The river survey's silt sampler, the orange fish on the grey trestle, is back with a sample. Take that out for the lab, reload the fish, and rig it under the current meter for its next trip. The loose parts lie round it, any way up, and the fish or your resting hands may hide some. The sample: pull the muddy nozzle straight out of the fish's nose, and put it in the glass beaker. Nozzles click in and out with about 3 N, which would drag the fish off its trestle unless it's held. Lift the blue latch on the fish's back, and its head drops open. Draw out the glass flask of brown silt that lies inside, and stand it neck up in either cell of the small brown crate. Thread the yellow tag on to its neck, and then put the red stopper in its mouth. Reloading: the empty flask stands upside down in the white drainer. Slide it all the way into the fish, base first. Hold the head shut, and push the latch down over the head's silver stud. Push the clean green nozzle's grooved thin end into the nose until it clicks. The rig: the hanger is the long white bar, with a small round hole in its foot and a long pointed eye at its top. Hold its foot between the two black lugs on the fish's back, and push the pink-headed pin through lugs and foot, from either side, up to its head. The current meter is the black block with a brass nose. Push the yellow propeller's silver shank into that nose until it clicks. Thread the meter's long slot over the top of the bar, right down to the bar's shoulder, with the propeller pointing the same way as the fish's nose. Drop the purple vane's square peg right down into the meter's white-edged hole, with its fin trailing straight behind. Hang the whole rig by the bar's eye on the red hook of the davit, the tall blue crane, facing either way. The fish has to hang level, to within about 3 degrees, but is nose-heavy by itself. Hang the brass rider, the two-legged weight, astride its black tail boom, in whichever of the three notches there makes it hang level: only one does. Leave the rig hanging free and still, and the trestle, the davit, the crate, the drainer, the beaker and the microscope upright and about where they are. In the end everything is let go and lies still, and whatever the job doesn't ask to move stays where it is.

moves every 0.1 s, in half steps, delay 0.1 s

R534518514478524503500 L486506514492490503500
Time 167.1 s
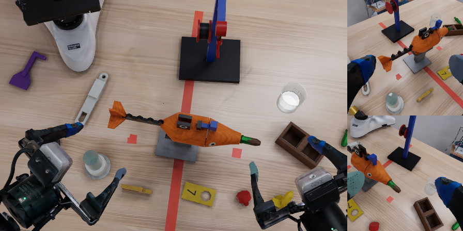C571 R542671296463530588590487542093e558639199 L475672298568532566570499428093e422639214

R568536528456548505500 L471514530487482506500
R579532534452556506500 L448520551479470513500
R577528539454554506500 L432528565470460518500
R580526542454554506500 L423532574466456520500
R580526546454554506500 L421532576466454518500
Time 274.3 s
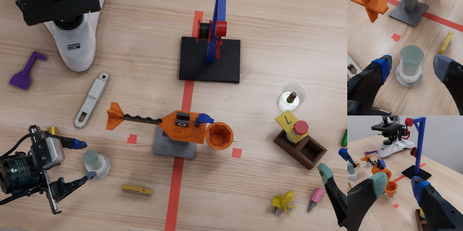C571 R557659290437512577577502564034e587602233 L464709301582548531536498407052e412637257

L502504502500498502460
L500502500502498502460
L500500500502500500462
L498500500500500500470
L498500500500500500470
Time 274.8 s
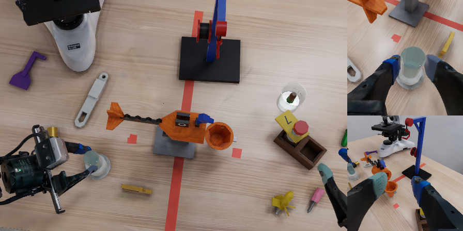C571 R557659290437512576577502564034e586605230 L465710301582549531536499407030e412637257

L498500500500500500470
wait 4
R449516498511480493500 L498480500
R397532497523460487500 L498462500
R381524517539462491500 L500452498
R364524523541454491500 L502452500
R354526522539446489500 L504452500
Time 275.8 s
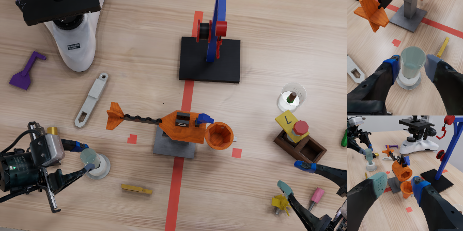C571 R535668285417513554552486584034e582622220 L465702300582549530535499406030e409632256

R358522524537448491500 L502452500
R419502526526472499500 L502470500
R472488522512494502500 L502490500
R500494512 L524482495499500488490
R500498504 L545464488499500476490
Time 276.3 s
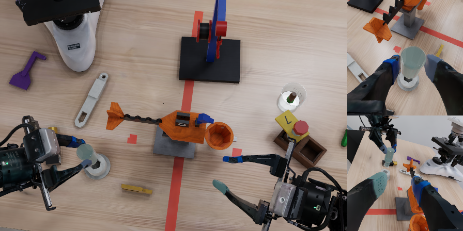C571 R517671288406508534531471591034e575637225 L466695300583547530535498406030e406628255

L572440483499502458490
Re507492509 L590424479499502446490
Re509490511 L602414477500504439490
L604410475500504437490
L598414476499502440490
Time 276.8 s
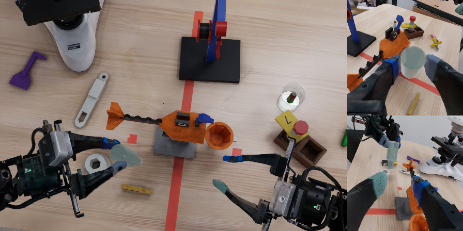C571 R517671288407509535531471591034e576636226 L487676295596505528528483406030e409633255

L590420477497504446490
L568440483499502458490
L551454488500502470490
L525478493500500486490
Re505492507 L508490497
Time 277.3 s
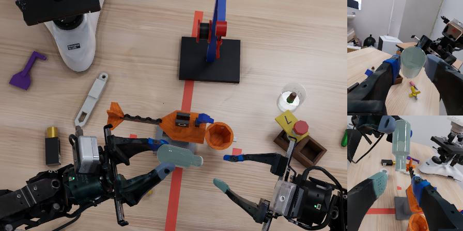C571 R517671288407509535531471590034e577636227 L503662292593474526519474405030e416642255

Re505494507
hold
hold
hold
R485502506500498502500
R473500513500494504500
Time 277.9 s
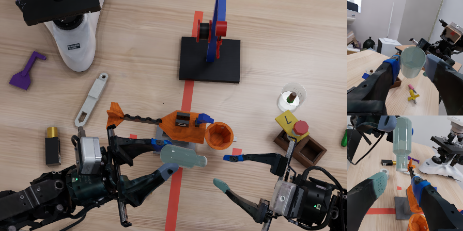C571 R517671288407509535531470590034e577636227 L503661291593474526519474405030e416643255

R468498514500494504500
R471498514500496504500
R483500506
R486500504
R486500504e504498514
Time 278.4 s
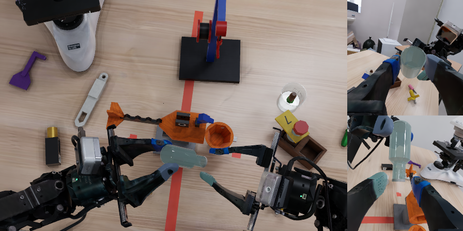C571 R512671291405507532528470591034e575639230 L503661291593473526519474405030e416643255

R482500502e504498516
R484498504
R485496506502498502500
R485496506
R490498503500498502465
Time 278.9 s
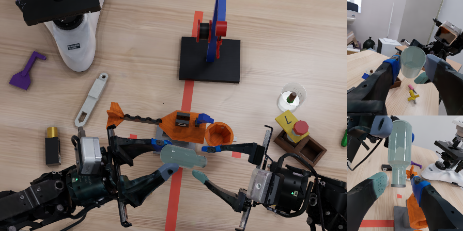C571 R509671292405507531528471592034e575639232 L503661291593473526519474405030e416643255

R496498500500500500465
R498500498500500500480
R498502498500500500483
R498502500498500500483
R500502500498500500483
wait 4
L500500502500500500514
L500500502500500500514
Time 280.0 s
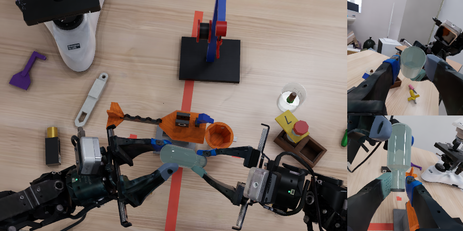C571 R508671292405506531528471592018e574640233 L503661292593474527520474405030e416643255

L500502500500500500512
R500496500
hold
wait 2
L479508495
L458516489
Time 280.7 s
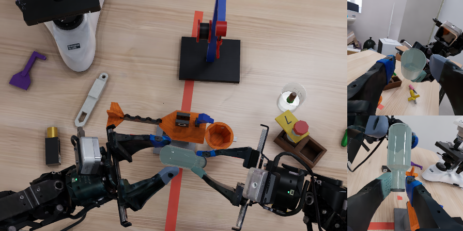C571 R508671292405507531527471592018e574640233 L502661292592472527520474405043e415642254

L448522486
L450520484
L454516486
L458516485
R523516509504500483490e515482510 L476516501500504518500
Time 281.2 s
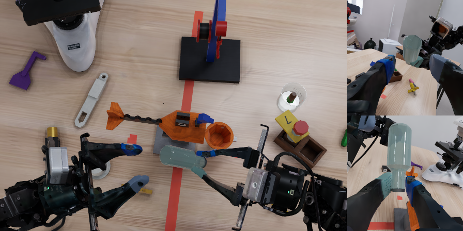C571 R508671292405507531527471592018e575639233 L490664288592472527520475405043e412637253

R545534519508500467490e522472513 L492518513500508534500
R581556532515502440490 L498516531502512550500
R600568542519502425490 L499520538504516564500
R612574544520502417490 L498520545507520572495
R617576548522502415490 L498522545505522576495
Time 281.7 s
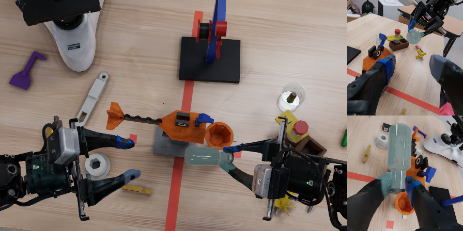C571 R522684297416544532510455589018e578635235 L488673293597516517519482403042e408630256

R575568555515516444490 L498522545505522576495
R532560564510528470490 L500520544507522576500
R487546554504530498490 L502520548507522576500
R465530545503528512490 L500520550505522576500
R475514525501518510490 L496526549506522578495
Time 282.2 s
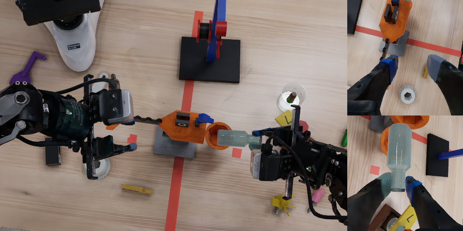C571 R535699309443567548507446584018e576637239 L486682305563577502509496400037e413628269

R487506508500506504490 L494526551506522578495
R499502504 L498524547505520574495
R504502503 L496522545505516570500
R504500503 L494518535503512554500
R502498504 L495512527503508538500
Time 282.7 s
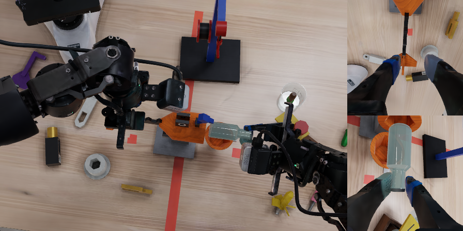C571 R532701311443564551513446583018e574640239 L484690316499600499490499400030e435630289

L494506515500504520500
L495502507501502508500
hold
hold
hold
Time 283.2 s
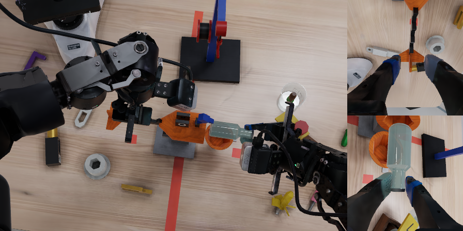C571 R532701312444564552513445583018e574640239 L483691318490599500489499401030e442630291

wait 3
L500518498
L500536496
L499538492
L497534492
L498528496
L497524494500500498500e500524486
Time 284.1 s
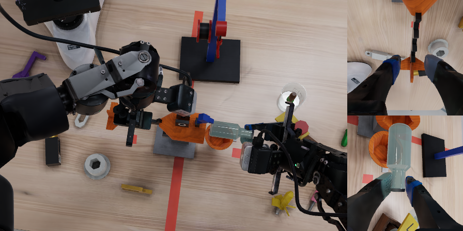C571 R532701312444564552513445583018e574640239 L483698318489599501489500401030e443632290

L499520494e500524486
L501512494
L500512498
L500514500
L500518496
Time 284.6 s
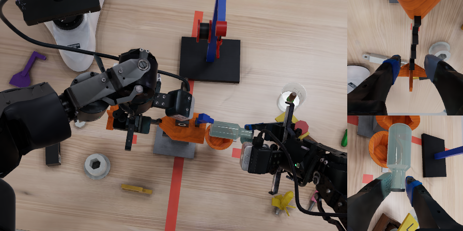C571 R532701312444564552513445583018e574640239 L482702317490599501488500401030e443635289

L500516496
L500510496498498500470
L500506498498498500470
L500504498500500500485
L498502498500500500494
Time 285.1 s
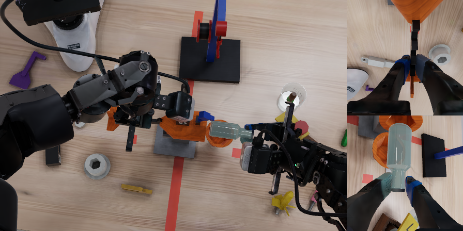C571 R532701312444564552513445583018e574640239 L482703317490600500488499401006e444636288

L498502498500500500494
L500504498500498500494
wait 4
R497500504500494502490
R493500507500488504490
R489500507500492502490
R482498502
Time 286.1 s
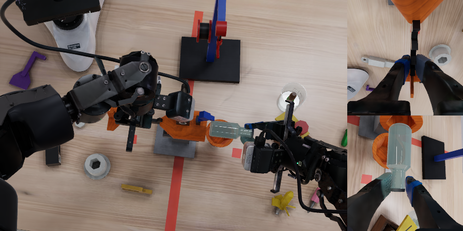C571 R532701312441563550511445583018e573640241 L482703317490600501489500401006e444636288

R476500499
R469500498
R466500498
R466500498
R460500499
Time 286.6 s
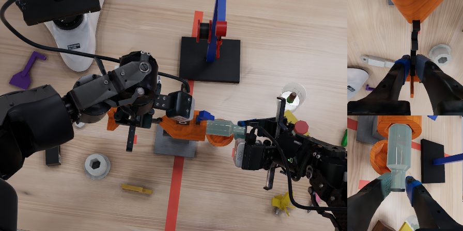C571 R529701314443564551510444582018e572642242 L482703318490599501490500401006e444636288

R451498498499496504490
R447498497499496506490 L503502496
R447498493499494508490 L507502493
R446496491497492508490 L509502491498504496494
R453496492497492506490 L513502490498504496494
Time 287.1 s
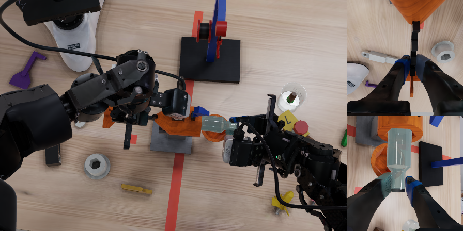C571 R523701315443564551511444582018e570643242 L481703318488599502490501401006e443636288

R469498496 L509500493
R471500496 L507500495
R473500493 L507500495
R475498495 L505500495
R481500494 L506500497
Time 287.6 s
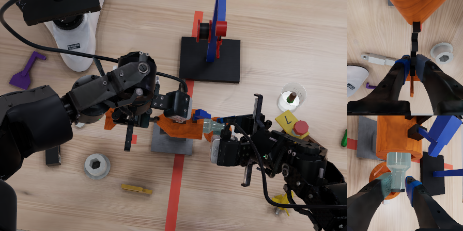C571 R519701315442564551511445583018e568645243 L481703318489599502490501401006e443636288

R483500494 L504500498
R485500494 L504500498
R485500494 L504500500
R485500494 L504500498
R485500494 L504500498
R487500494 L504500498
R487500494 L504500500
R489498495 L504500500
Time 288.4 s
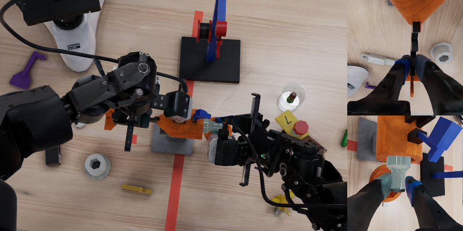C571 R519701315442565550510445583018e568645243 L481703318489599502490501401006e443636288

R490498497 L504500500
R492496497 L504500500
R492498497 L504500498
R494498497 L504500500
R494498497 L504500500
R494498497 L504500500
R494498497 L504500500
R494498499 L504500500
R494498499 L504500500
R494498499 L504500500
R494498499 L506500499
R496498499 L504500500
R496498499 L504500500
R496498499 L504500500
R496498499 L506500499
R490496499 L506500499
R484496500500498500490 L504500500
R480496502 L504500500
R486496504502498498490 L504500500
R497498504 L504500501
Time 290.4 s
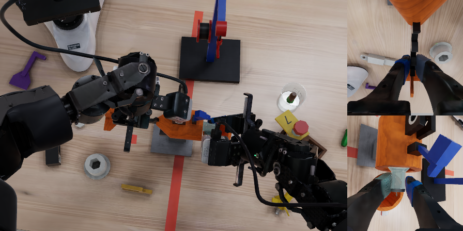C571 R516701315441565549509445583018e567646244 L481703317488599502489500401006e443636288

R499498504 L506500501
R499500504 L506500501
R499500504 L506500501
L506500501
L506500501
L506498499
L506498499
L506500501
L508500501
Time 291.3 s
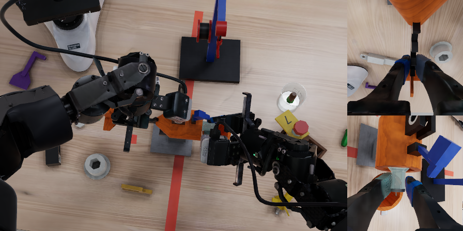C571 R515700315441565549508445583018e567646244 L481703318488599502489500401006e443636288

L506500501
L508498501
L508500501
R506500499 L510498497
R510500497 L515498494
R510498499 L513498494
R514498496 L517498492
R515498494 L519500492
R517498494 L519500490
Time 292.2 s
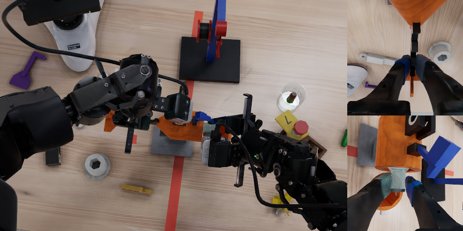C571 R516700314441565549508445583018e568645244 L481703317487599502489500401006e444637288

R517498494 L519500490
R514498496 L515498492
R512500499 L514498496
R510498501 L512498499
R510498503 L512500499
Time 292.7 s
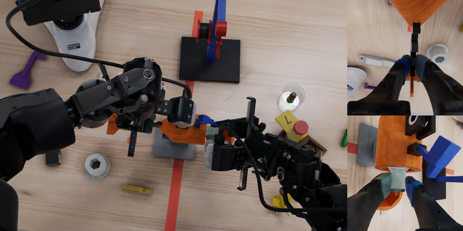C571 R517700313441565549508445583018e569645243 L482703315487599502489500401006e444637288

R510498503 L512498499
R510498503 L512498499
R508498503 L510498499
R506498503 L510498501
R506498503 L508498501
R505500505 L508498501
R502500504 L506498501
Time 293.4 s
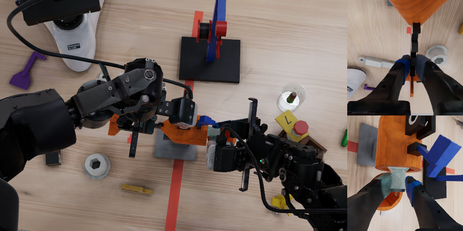C571 R518700312441565548508445583018e569644242 L483704315488599502489500401006e444637288

R502500504 L504498501
R502500504 L504500500
hold
L504500500
L504498501
L504500501
L504500500
L504500500
L504500501
R502502500500502500514 L504500501
R502502500500502500511 L504500500
R502502500500502498508
R504504498
R504502498
hold
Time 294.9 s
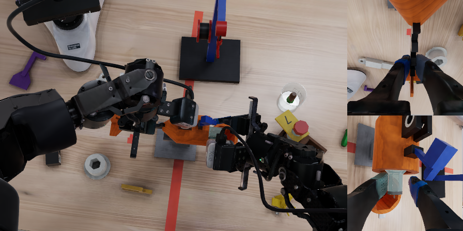C571 R518700313442564549509444583027e570644241 L484704315489599501489500401006e444637288

R518486486
R535470471
R540460467 L496498502
R546464468 L491498507
R535490477499512504500 L489498507
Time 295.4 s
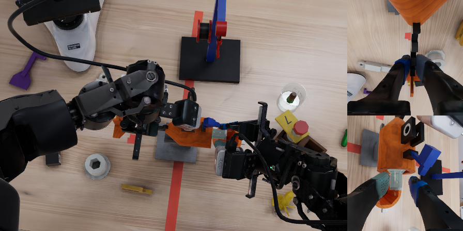C571 R521692307439563549510445583027e573641236 L485704314491600501488499401006e445637288

R518514484500522514500 L489498507
R503534477498538531493 L485498508
R498544470497550543493 L483498508
R495554458494556547490 L487498508
R490558453492558551493 L489498507
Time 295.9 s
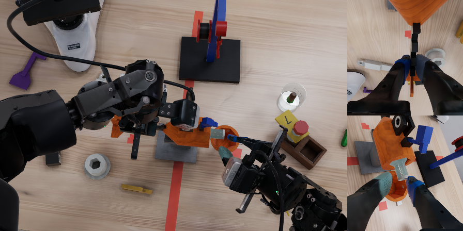C571 R522696304444543571553453570018e569643227 L484704314490600501488499401006e444637288

R488558453495558553491 L489498507
R488556455494560551494 L487498506
R487556459494560551494 L489498505
R483554462495560553500 L493498505
R480552488491554541493 L497498504
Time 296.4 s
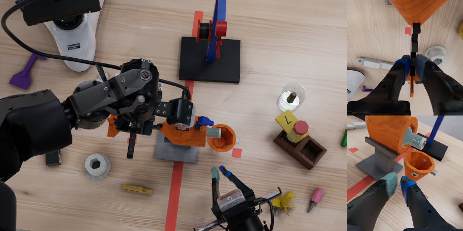C571 R520707294472521594595491530004e551653219 L483704314490599501489499401006e443637287

R475548513488548532495 L497498504
R472536554483534512500 L497498504
R470530582477520497500 L497498504
R478516581485512494500 L497498504
R486508568489508495500 L499498504
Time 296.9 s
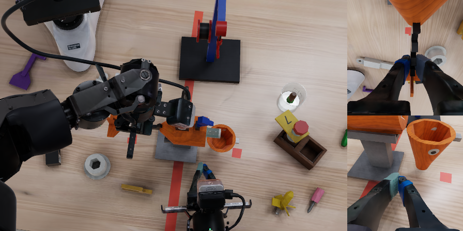C571 R514717305495534594600504504000e535659224 L482704314490599500489499401006e443637288

R497506537493504495500
R502502516
R506504503
R508504501
R508502503
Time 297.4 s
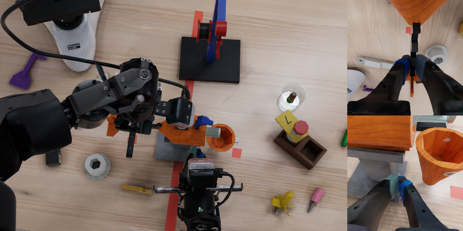C571 R512718309497537593600503502000e532659229 L482704315490599501489500401006e443637288

R508504501
R506502501
R506502501
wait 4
R507504505
R514504512
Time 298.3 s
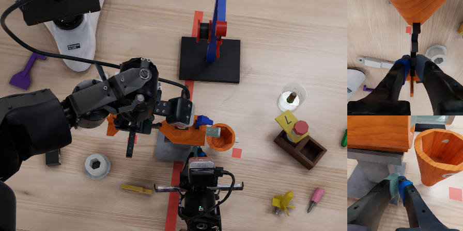C571 R513718309498537593600502501000e532660230 L482704315490599501489500401006e443637288

R511504525
R508506533
R519500524502496502500
R528492513506494503500
R540490501508494501500
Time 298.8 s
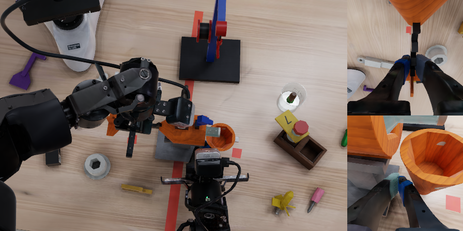C571 R516720313495537593600502504000e533660234 L482704315490599501489500401006e443637288

R544488499508494499500
R540480497508492499500e547494490
R536478496506490501500e549492488
R528474495508488499500
R526470495506490499500
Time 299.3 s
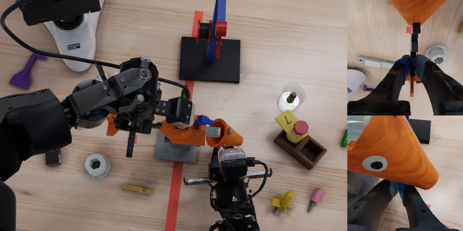C571 R526715314489530595599502511000e543658232 L482704315490599501489500401006e443637288

R515468494506492501500
R513466494506492501500
R505474493504492501500
R505478495502494500500
R501484496
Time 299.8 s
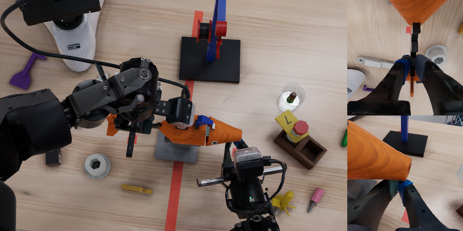C571 R529708314483526595598502517000e549657228 L482704315490599501489500401006e443637288

R500486498502496502500
R500492498
R500496498
R498496498
R498496498
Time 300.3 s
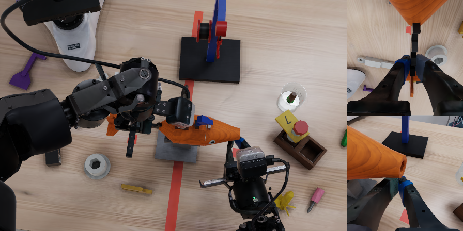C571 R529707313481526595598501519000e551656227 L482704315490599501489500401006e443637288

R498496500
R496496500
R498496500
hold
hold
hold
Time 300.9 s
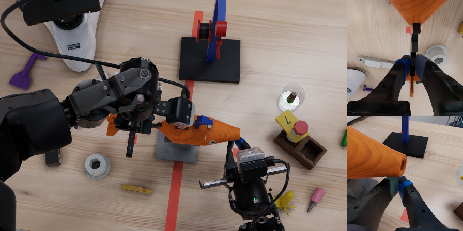C571 R529706313481526595598502519000e551656227 L482704315490599501489500401006e443637288

L500500498500500498518
L500500498500500498518
L500500500500500500513
R500504500 L498502500
L498502498
R500504498 L498500498
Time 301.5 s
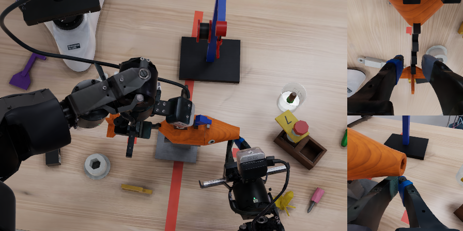C571 R529706313481525595598502519000e551656227 L482703315490600501488500401023e442636288

R500504498 L500500500
L502472500
L506444501
L511432505
L506436503
L552442498503498473488
L600442496507494447488
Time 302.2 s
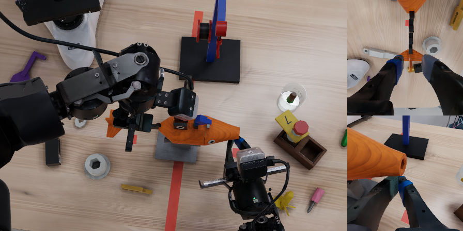C571 R529706313481525595598502519000e551656227 L486690315496600502489501401018e441633289

L624442489508494436482
L623444485506496439488e502506498
L571468489502500466500e504502500
L520488496501502490500
hold
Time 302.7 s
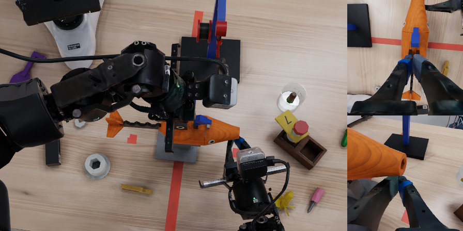C571 R529706313481525595598502519000e551656227 L509679313534594506494508400000e440633289

hold
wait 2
L502510498
L500518498
L503526494
L509528495498498502500
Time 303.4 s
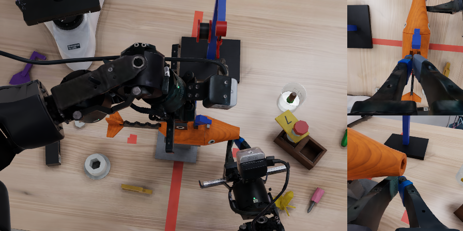C571 R529706313481525595598502519000e551656227 L509680313535593507495509401000e441634289

L521520493
L532510494
L530508496
L528512497
L524514497
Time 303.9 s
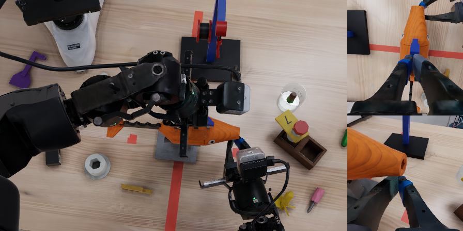C571 R529706313481526595598502519000e551656227 L515684312534594506495508400000e446636289

L518516496e519518492
L508514497e511518491
L501512496
L498508498
L498506498
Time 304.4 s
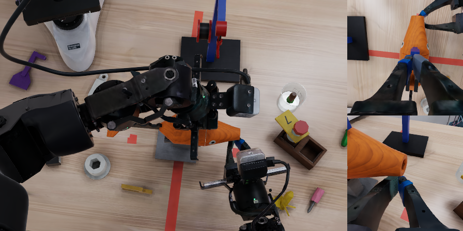C571 R529707313481527595598502519000e551656227 L518686312535593506496508400000e449638288

L498506498
L498506498
L494484499
L490462499
L488440500
L483430506
L490456503
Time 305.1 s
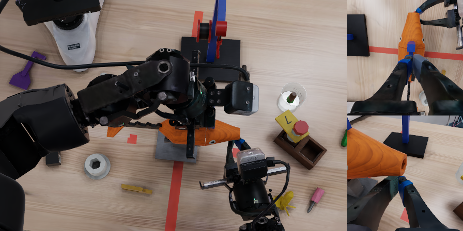C571 R529706313481526595598502519000e551656227 L515678311533594505494507400000e448636289

L499482504
Le495490505
hold
hold
hold
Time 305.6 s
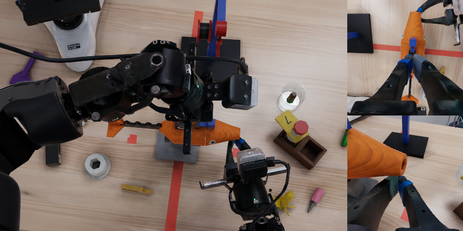C571 R529706313481526595598502519000e551656227 L515675311534594506494508400000e444634290

hold
R498504500 L461518497498506502523
R496508499 L425536493497514504523
R498516498 L397560501494510519522
R498522496 L398568507494506529509
R503512475 L403576514493500539500
